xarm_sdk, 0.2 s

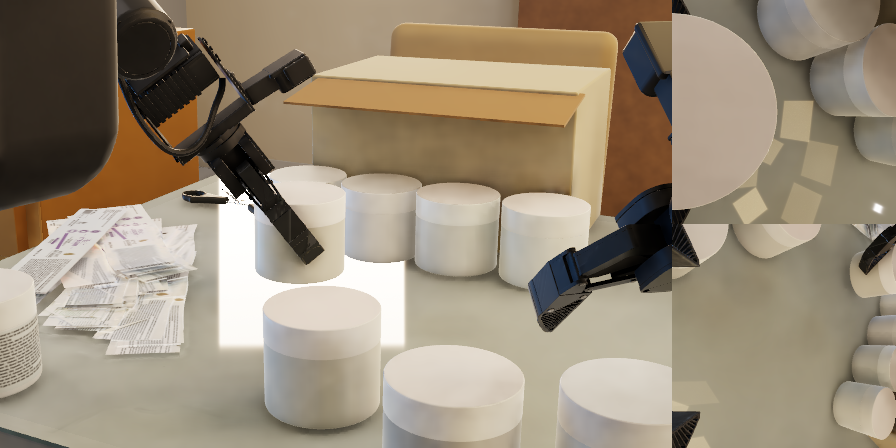R 325 -282 120, 53 48 -70, 67 -74 0, 106. L 534 88 52, 40 -43 -81, -73 -68 0, 99. Camera -359 -398 397, 85 43 -30, 45 -89 0
right.set_servo_cartesian([324.6, -281.8, 120.2, 180.0, -45.5, 42.0])
right.set_gripper_position(837)
left.set_servo_cartesian([533.5, 87.6, 52.0, -179.9, -35.9, -47.2])
left.set_gripper_position(778)

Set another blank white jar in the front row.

right.set_servo_cartesian([292.4, -312.6, 113.3, 180.1, -44.3, 44.9])
right.set_gripper_position(835)
left.set_servo_cartesian([561.0, 86.7, 56.5, -179.6, -36.9, -45.0])
left.set_gripper_position(461)
